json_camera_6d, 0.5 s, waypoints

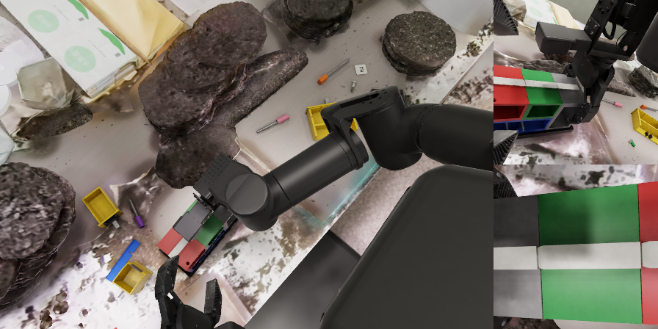R -49 85 920, 5 25 97, -77 -60 20, 88. L -107 201 755, 1 -69 73, 61 58 54, 108. Camera 946, 0 -31 -95
{"right": {"position": [-0.049, 0.085, 0.920], "rotation": [-0.633, 0.758, -0.158, -0.772, -0.605, 0.196], "gripper": 0.088}, "left": {"position": [-0.107, 0.201, 0.755], "rotation": [0.792, -0.438, -0.426, 0.611, 0.581, 0.539], "gripper": 0.108}}

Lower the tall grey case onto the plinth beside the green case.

{"right": {"position": [-0.049, 0.085, 0.921], "rotation": [-0.632, 0.759, -0.157, -0.773, -0.604, 0.194], "gripper": 0.102}, "left": {"position": [-0.107, 0.201, 0.755], "rotation": [0.791, -0.439, -0.426, 0.611, 0.581, 0.538], "gripper": 0.108}}
